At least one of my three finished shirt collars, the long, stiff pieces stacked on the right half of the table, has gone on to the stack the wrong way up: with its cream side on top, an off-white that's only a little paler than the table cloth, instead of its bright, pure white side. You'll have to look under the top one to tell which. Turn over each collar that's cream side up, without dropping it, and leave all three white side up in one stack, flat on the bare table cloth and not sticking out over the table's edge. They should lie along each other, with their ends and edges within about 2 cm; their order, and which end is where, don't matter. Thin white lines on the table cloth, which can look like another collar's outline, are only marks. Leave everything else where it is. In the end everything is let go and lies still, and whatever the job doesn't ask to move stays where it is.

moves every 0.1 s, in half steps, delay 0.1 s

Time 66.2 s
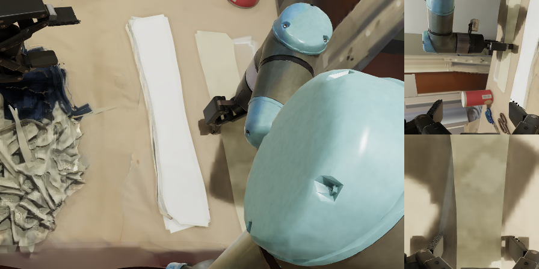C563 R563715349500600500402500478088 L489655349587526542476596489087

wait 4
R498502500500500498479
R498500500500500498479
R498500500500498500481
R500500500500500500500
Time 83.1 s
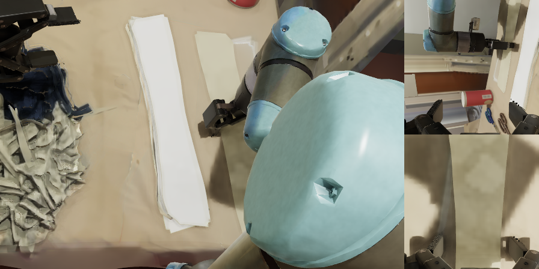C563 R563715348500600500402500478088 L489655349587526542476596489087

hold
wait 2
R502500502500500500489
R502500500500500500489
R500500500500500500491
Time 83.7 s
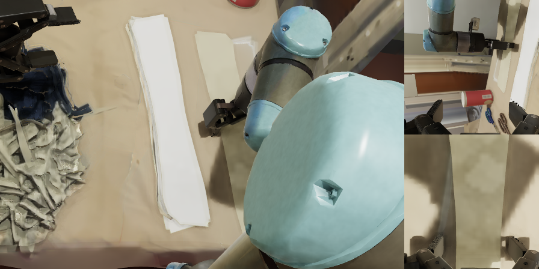C563 R563715348500600500402500478082 L489655349587526542476596489087

hold
hold
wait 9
R500500500500500500489
R500500500500500500489
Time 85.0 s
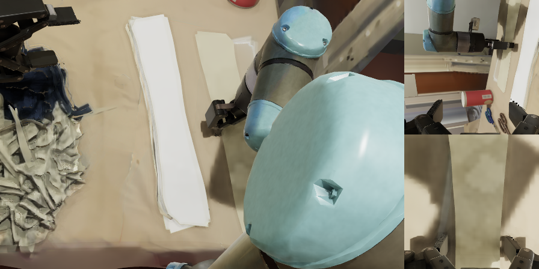C563 R563715348500600500402500478077 L489655349587526542476596489087

R500500500500500500491
R500498500500500500492
R500500500500500500492
R500498500500500500492
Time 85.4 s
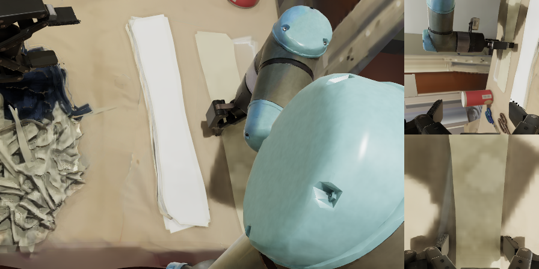C563 R563715348500600500402500478075 L489655349587526542476596489087

hold
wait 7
R498484500
R496468500
R476436496495498516490
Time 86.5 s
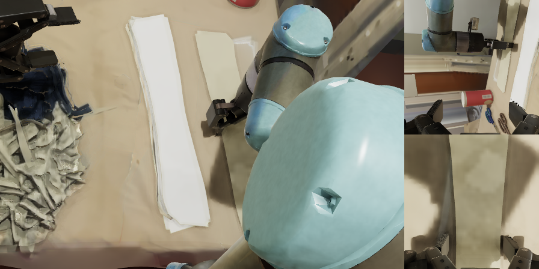C563 R563713348500600500402500478075 L489655349587526542476596489087

R458418493490496529490
R446422494487496541490
R444444494485496541490
R444460492485496543490
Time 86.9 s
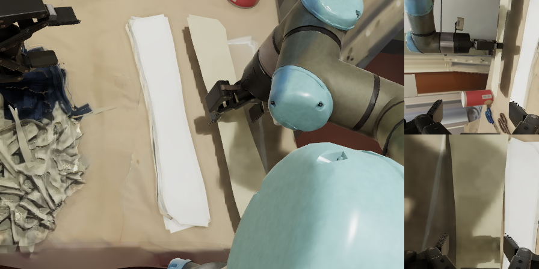C563 R556701347482598493405481477075 L489655349587526542476596489087

R442458492485496543490
R442458492485496543490
R442458494485496541490
R442458492485496541490
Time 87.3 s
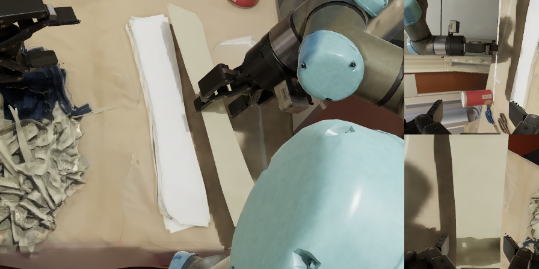C563 R545693346457589483414454478075 L489655349587526542476596489087

R444458492485496541490
R444458492485496543490
R444458494487496543490
R442458492487496541490
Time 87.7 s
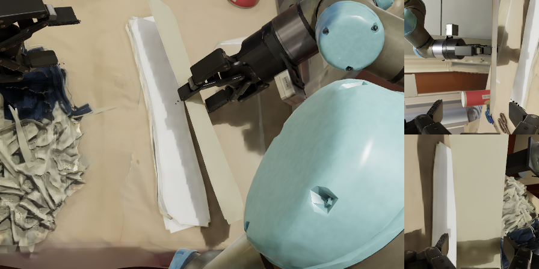C563 R535685344436572474430431481075 L489655349587526542476596489087

R444458494485496541490
R444458492485496541490
R444458494485496543490
R442458492487496541490
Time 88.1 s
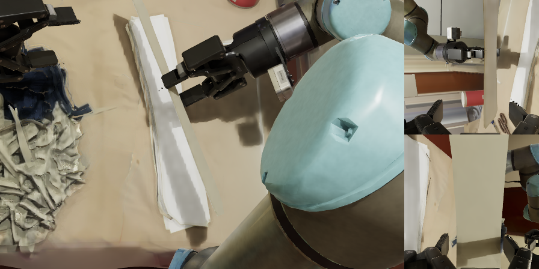C563 R524678343420550467451414487075 L489655349587526542476596489087

R444458494485496543490
R444456492485496541490
R444456494485496543490
R444456492487496541490
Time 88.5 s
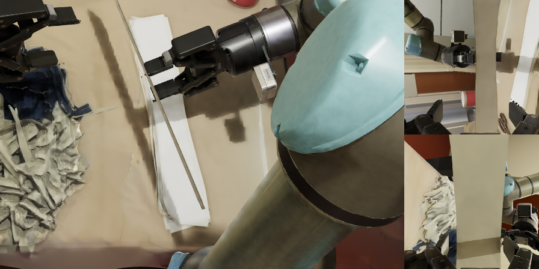C563 R514670342411524461476403495075 L489655349587526542476596489087

R444458494485496543490
R444456492485496541490
R444458494485496543490
R446456492487496541490
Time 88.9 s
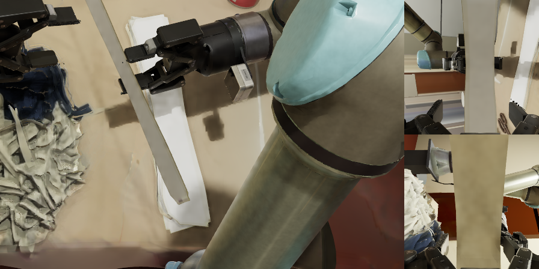C563 R504662340409496458502400504075 L489655349587526542476596489087

R446458494485496543490
R466472496490498525490
R484490499495500512490
hold
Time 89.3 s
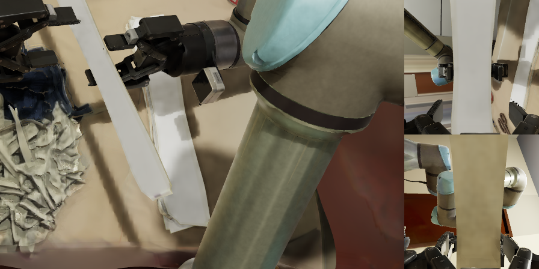C563 R496656339413474458523404512075 L489655349587526542476596489087

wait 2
L506502502
L512502505
L516504507
L514502507
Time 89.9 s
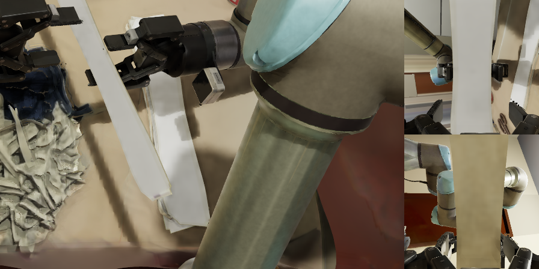C563 R496656339413474458523403512075 L490655349587527542476596488087

L512502507
L510502507
L510502505
L510502505
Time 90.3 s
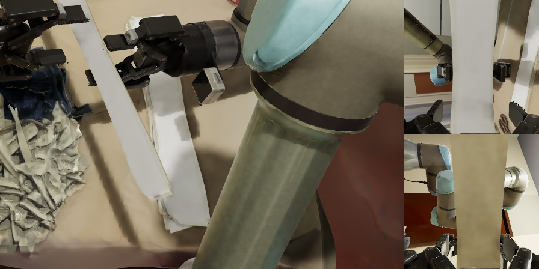C563 R496656339413474458523403512075 L492656350587527542476596488087

L510500505
L508502505
L506502502
L506502502
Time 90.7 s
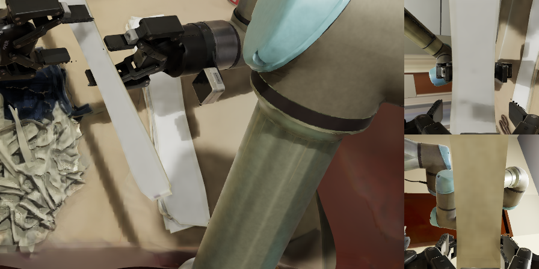C563 R496656339413474458523403512075 L493656351587527542476596488087

L508500503
L508500505
L508500503
L506502504
